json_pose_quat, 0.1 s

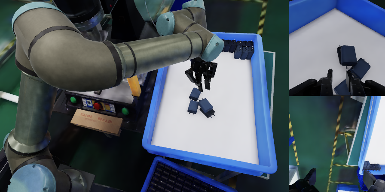R 375 -437 422, 49 0 -87, -3 100 -1, 87. L 509 -32 76, -58 -30 -76, -63 76 18, 28. Camera 76 -3 740, 44 26 -86, 28 -95 -14
{"right": {"position": [0.375, -0.437, 0.422], "rotation": [0.253, -0.014, 0.967, -0.003], "gripper": 0.087}, "left": {"position": [0.509, -0.032, 0.076], "rotation": [0.347, 0.347, -0.871, 0.036], "gripper": 0.028}}

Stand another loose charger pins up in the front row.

{"left": {"position": [0.484, -0.020, 0.081], "rotation": [0.368, 0.372, -0.852, 0.010]}}
